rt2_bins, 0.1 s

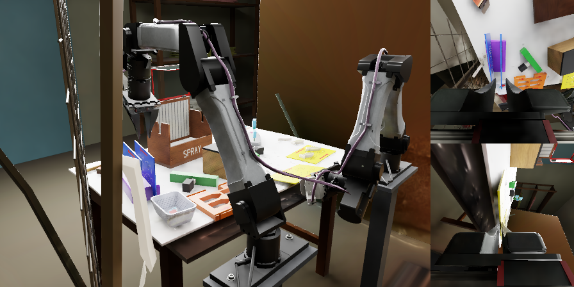R 130 -93 21, 97 -7 -25, 25 -2 97, 4. L 427 278 169, 25 -8 -96, -29 -96 0, 24. Camera -345 777 427, 68 -67 -31, -71 -71 -1

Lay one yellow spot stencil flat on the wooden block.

0 127 127 134 127 128 127 255 128 128 128 128 128 128 186
